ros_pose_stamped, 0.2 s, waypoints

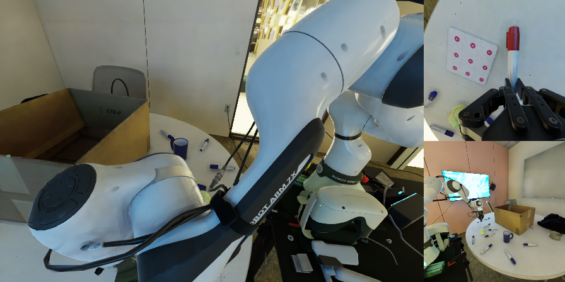R 544 346 70, -13 -24 -96, 90 37 -21, 17. Camera 445 532 553, 4 -85 -53, -98 -13 14
pose: {position: {x: 0.5439, y: 0.3460, z: 0.0697}, orientation: {x: 0.544, y: 0.827, z: -0.137, w: 0.014}}
gripper: {position: 0.0170}

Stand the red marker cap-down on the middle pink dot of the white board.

pose: {position: {x: 0.5099, y: 0.3388, z: 0.1075}, orientation: {x: 0.574, y: 0.751, z: -0.271, w: 0.180}}
gripper: {position: 0.0003}
